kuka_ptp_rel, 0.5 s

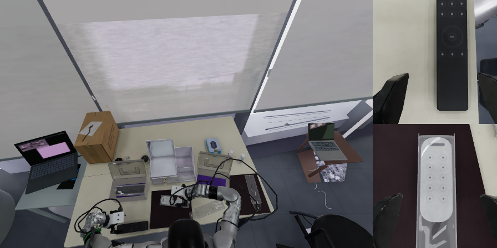R joints -86 -41 81 -9 78 40 10, 261 43 76, 10 59 -80, 99 -16 0, 75. L joints -14 102 -54 35 -51 -51 -76, 155 328 72, 4 -50 -86, -100 -5 -2, 66. Camera -46 6 1071, 65 -4 -76, -7 -100 0

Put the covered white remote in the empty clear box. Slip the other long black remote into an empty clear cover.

R: GRIP(75.8)
L: PTP_REL {A1 0.62, A2 -1.95, A3 -0.11, A4 6.36, A5 -1.97, A6 -4.03, A7 -3.86}
L: GRIP(65.4)
